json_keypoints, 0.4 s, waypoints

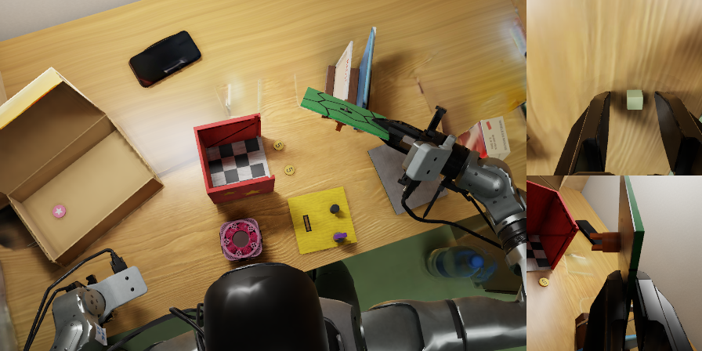R 283 -190 219, 61 78 -15, 69 -44 57, 4. L 90 290 12, 0 0 -100, -95 -32 0, 29. Camera 97 10 942, 19 -3 -98, -15 -99 0
{"right": {"points": [210.1, -283.4, 236.4, 275.2, -184.9, 211.9, 291.8, -195.3, 225.7]}, "left": {"points": [89.2, 289.4, 132.0, 66.3, 281.7, 11.9, 113.0, 297.6, 12.1]}}

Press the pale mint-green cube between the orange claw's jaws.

{"right": {"points": [210.0, -283.5, 236.3, 276.5, -185.9, 212.9, 290.4, -194.7, 224.4]}, "left": {"points": [88.7, 290.7, 133.4, 65.8, 283.0, 13.2, 113.5, 299.6, 13.6]}}
